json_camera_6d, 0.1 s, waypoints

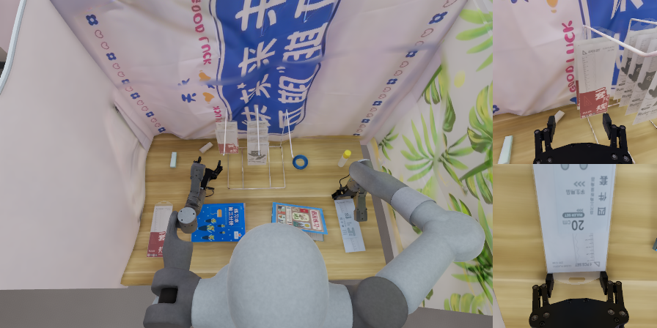R 419 140 1240, 1 43 90, -99 10 -4, 68. L -143 -6 1108, 19 -77 61, 98 19 -7, 71. Camera 1211, -1 -39 -92
{"right": {"position": [0.419, 0.140, 1.240], "rotation": [0.106, 0.897, -0.430, -0.994, 0.099, -0.040], "gripper": 0.068}, "left": {"position": [-0.143, -0.006, 1.108], "rotation": [0.066, -0.614, -0.786, 0.980, 0.190, -0.066], "gripper": 0.071}}

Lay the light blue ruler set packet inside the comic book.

{"right": {"position": [0.419, 0.140, 1.236], "rotation": [0.105, 0.897, -0.428, -0.994, 0.096, -0.042], "gripper": 0.054}, "left": {"position": [-0.143, -0.006, 1.108], "rotation": [0.066, -0.614, -0.786, 0.980, 0.190, -0.066], "gripper": 0.071}}
